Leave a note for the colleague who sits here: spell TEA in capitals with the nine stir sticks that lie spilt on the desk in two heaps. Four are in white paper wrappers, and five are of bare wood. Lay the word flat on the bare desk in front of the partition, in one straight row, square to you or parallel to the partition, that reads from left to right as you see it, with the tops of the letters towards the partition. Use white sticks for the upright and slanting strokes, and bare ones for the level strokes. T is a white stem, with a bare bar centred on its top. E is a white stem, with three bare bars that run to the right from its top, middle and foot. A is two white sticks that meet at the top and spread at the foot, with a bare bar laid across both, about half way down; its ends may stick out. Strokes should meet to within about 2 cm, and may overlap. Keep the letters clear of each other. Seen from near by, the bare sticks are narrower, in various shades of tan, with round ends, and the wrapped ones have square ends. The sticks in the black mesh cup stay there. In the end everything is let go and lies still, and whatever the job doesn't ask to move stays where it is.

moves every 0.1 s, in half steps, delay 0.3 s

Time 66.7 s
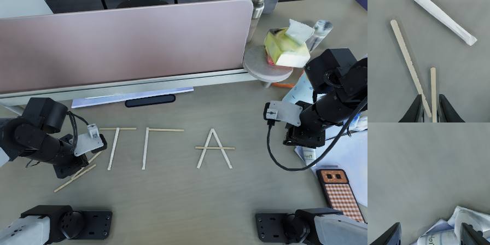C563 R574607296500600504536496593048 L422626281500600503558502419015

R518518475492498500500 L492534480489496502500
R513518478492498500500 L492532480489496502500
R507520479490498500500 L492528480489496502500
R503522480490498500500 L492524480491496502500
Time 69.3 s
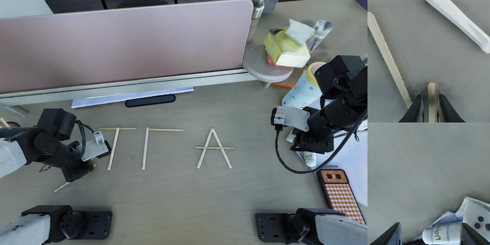C563 R579609293501600500537500593048 L421637279499600499560500420015

L500506500498498500485
L499506498498498500485
L499506498
L499506498
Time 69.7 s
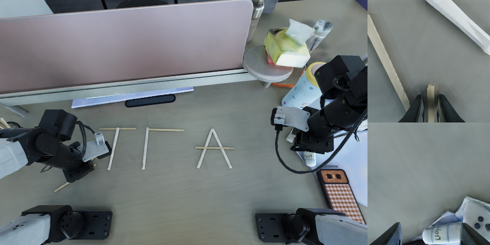C563 R579609293501600500537500593048 L421637279499600499560500420004

L499506498
L499484506
L499460512
L498440516
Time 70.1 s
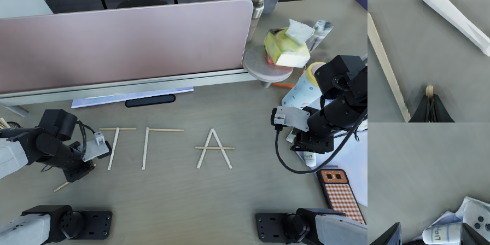C563 R579609293501600500537500593048 L421637279499600499560500420004

L499426529508498500496
L498442526512498501496
L498462526512498501496
L500476518510500500496
L498480516508498500496
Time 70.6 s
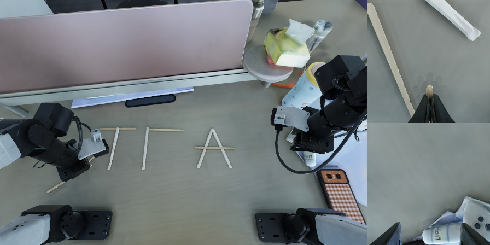C563 R579609293501600500537500593048 L421629278499600495560497420004

L500480516508498500496
L500480516508498500496
L499484514506500499496
L500490508
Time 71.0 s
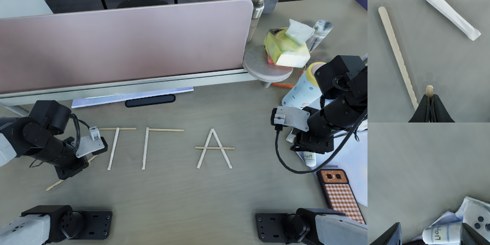C563 R579609293501600500537500593048 L421628279499600497560498420004

L499496504
hold
hold
hold
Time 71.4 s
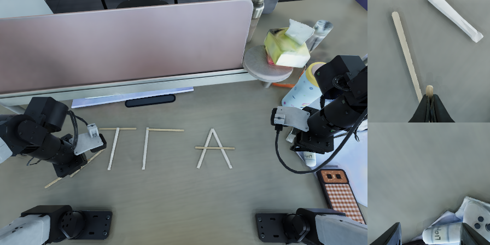C563 R579609293501600500537500593048 L421627281499600499560500420004

hold
L531500497500508500496
L561500496500516500496
L581500494500518500496
L584502493500514500496
L584502493500512500496
L582504491498510501496
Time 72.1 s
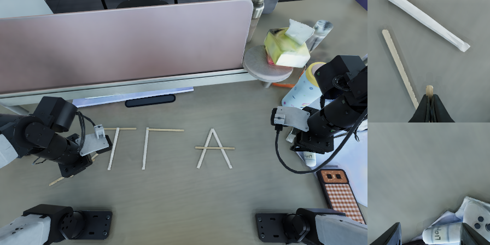C563 R579609293501600500537500593048 L428626280499600500551501414004

L584506493496510501496
L585508495498510501496
L585508497498512500496
L585508495498512501496
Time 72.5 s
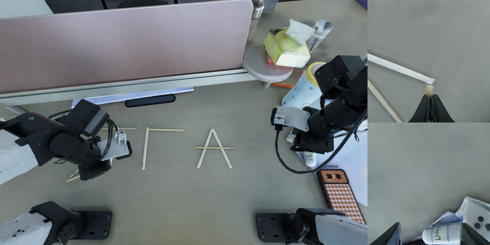C563 R579609293501600500537500593048 L443626279499600500539500408004

L586508493498512501496
L588510492500514500496
L588510492500514500496
L586510491498516501496
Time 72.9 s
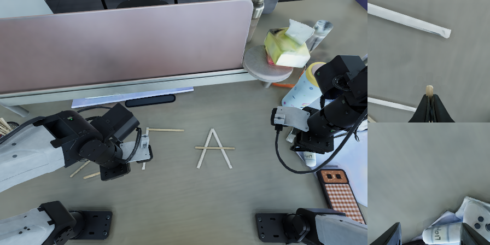C563 R579609293501600500537500593048 L457626278498600500529500404004

L586512493498516501496
L586514491498516501496
L587518490500518502496
L587520490500518502496
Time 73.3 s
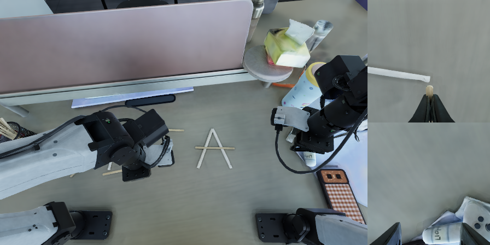C563 R579609293501600500537500593048 L471625278499600500517500402004

L585530489498518501496
L580540490500518502496
L556554490497514503496
L533562489497510503496
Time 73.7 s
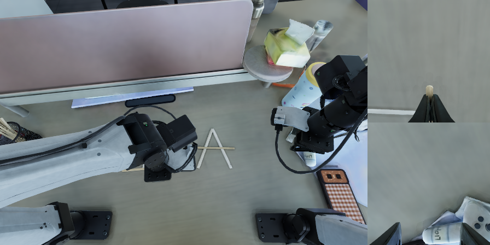C563 R579609293501600500537500593049 L486627277499600501506501400004

L512554491497504503496
L502544490497504505496
L493532486496504507516
L491528486496504507516
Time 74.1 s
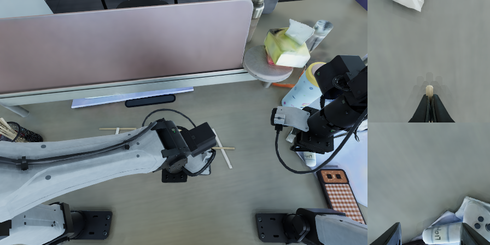C563 R579609293501600500537500593049 L494633278501600502501502400004

L498504491496504507511
L503484497496504507500
L498462501497500503500
L489452502500496502500
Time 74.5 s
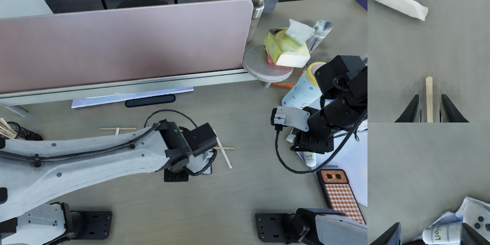C563 R579609293501600500537500593049 L495633278500600501501501400019

L461456499500490500500
L447456508503482497500
L428470508503476497500
L410492499498472501500
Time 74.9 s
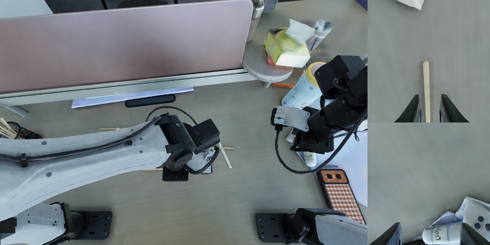C563 R579609293501600500537500593049 L492627278497600499502499400019

L404506496497472505500
L405508494497472505500
L407508495497472503500
L407510495497472503500
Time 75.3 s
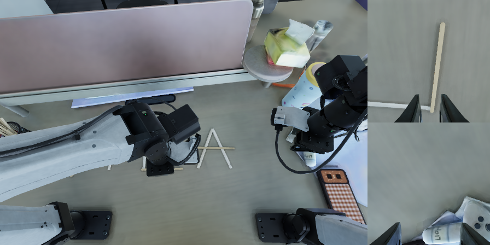C563 R579609293501600500537500593049 L481621281500600502515501401019

L407512495495472505500
L407514493495472505500
L409514493495474505500
L410514491495476503500
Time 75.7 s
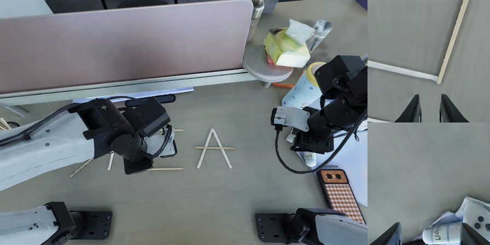C563 R579609293501600500537500593049 L466620282501600502531502405019

L412514492495478503500
L412514490495480503500
L414514488495480503500
L414516488493480503500
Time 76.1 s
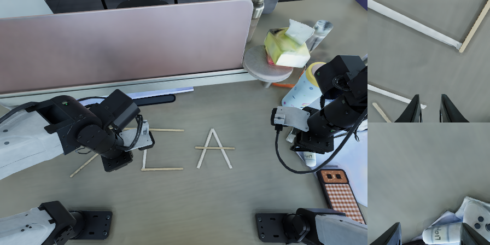C563 R579609293501600500537500593049 L452620284500600502547502412019

L414518488493482503500
L416520489493482503500
L419522487493484503500
L425522487494486501500
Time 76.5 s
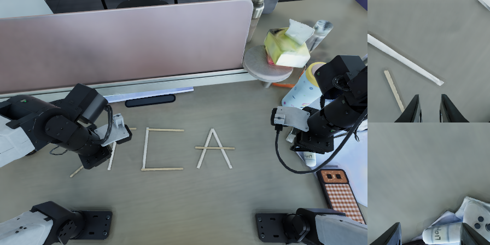C563 R579609293501600500537500593049 L437619286500600503561502421019

L449522482492494500500
L461530481492498500500
L469538482494498501500
L471542485494496501500
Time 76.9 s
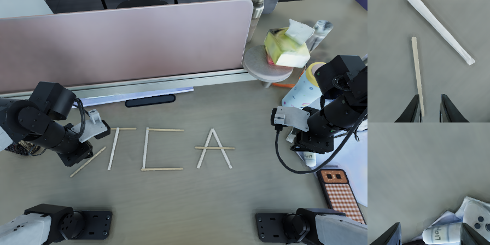C563 R579609293501600500537500593049 L424620286499600502571502430019

L479538485492498500500
L490538483490500500500
L498542481490502500500
L501542480490502500500
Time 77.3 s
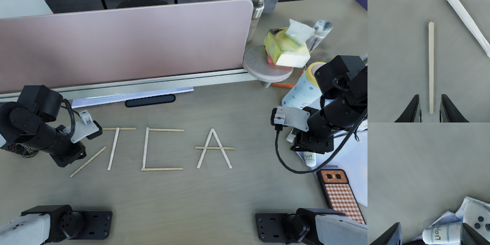C563 R579609293501600500537500593049 L419623287499600503574503432019

L501542480490502500500
L501540480490502500500
L501542480490500500500
L501536480490500500500
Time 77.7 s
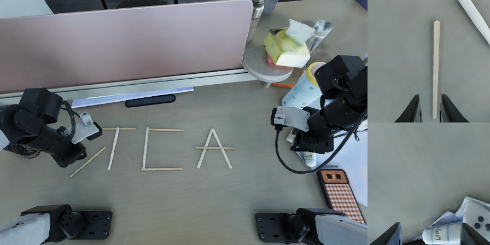C563 R579609293501600500537500593049 L418626287499600503573503432019

L501530478490500500500
L501526478490500500500
L501524480492500500500
L502524482492500500500
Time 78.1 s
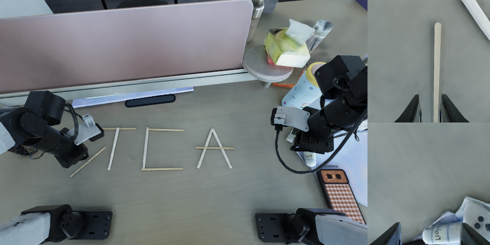C563 R579609293501600500537500593049 L418628287499600502573503432019

L501524480492500500500
L502518484492500500500
L500510492
L500504498
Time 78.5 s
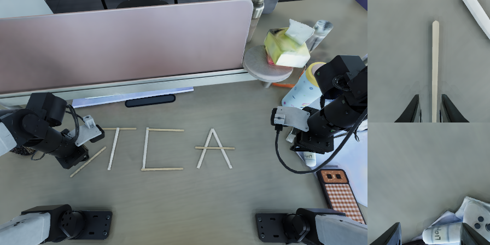C563 R579609293501600500537500593049 L418630285499600500573501432019

hold
hold
hold
L500512500
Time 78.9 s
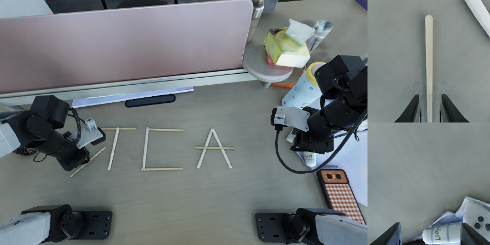C563 R579609293501600500537500593049 L418631284499600498573500432019

L500524502
L499530498
L499528496
L499518496
L499512498
L500506500
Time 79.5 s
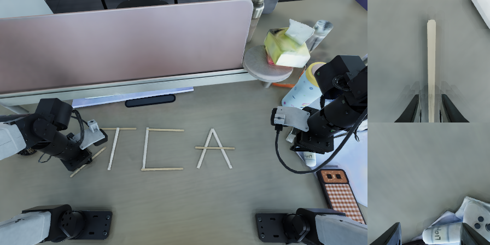C563 R579609293501600500537500593049 L418636285499600499573500432019

L500506500
L500506500500500500480
L500506500500500500480
L499506496498500500496
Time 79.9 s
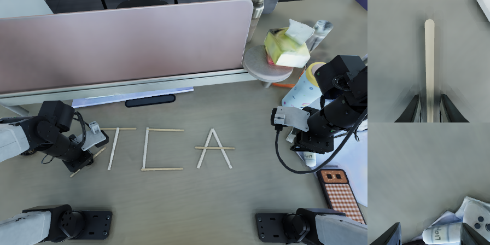C563 R579609293501600500537500593049 L418637285499600498573500432019

L499502496
L499502496
L499480504
L498456510
L498434516
L497422532510500500496
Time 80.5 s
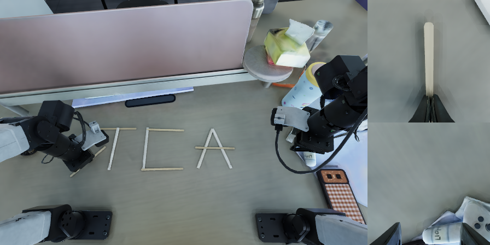C563 R579609293501600500537500593049 L419637285499600499573500432004

L497440530514500501496
L498460526514500501496
L498474518510500500496
L498478516508500500496
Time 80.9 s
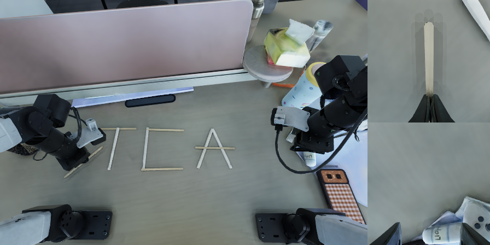C563 R579609293501600500537500593049 L419629284500600495573497432004

L498478516508500500496
L498478516508500500496
L498480516508502500496
L498488510
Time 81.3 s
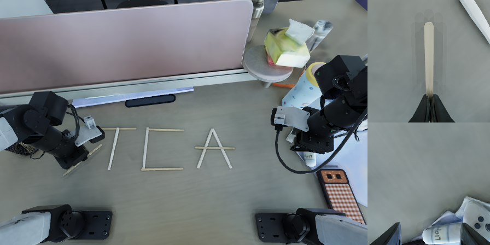C563 R579609293501600500537500593049 L419628285499600496573498432004

L497494503
hold
hold
hold
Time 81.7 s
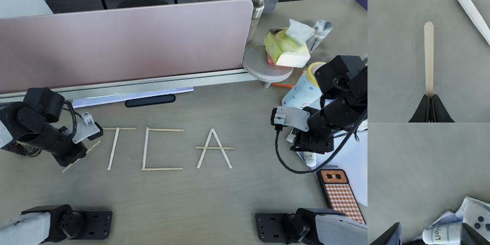C563 R579609293501600500537500593049 L418626287499600499573500432004

hold
hold
L530500503500510500496
L558502507500520500496
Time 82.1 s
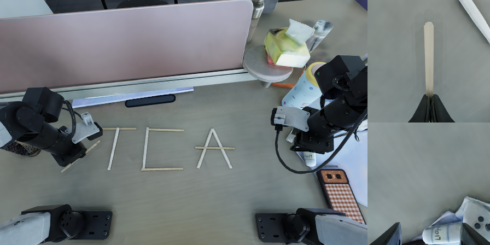C563 R579609293501600500537500593049 L418626287499600499573500431004

L580502509500526500496
L585504507498526500496
L585508506496524501496
L583510505496524501496
L583512507496522501496
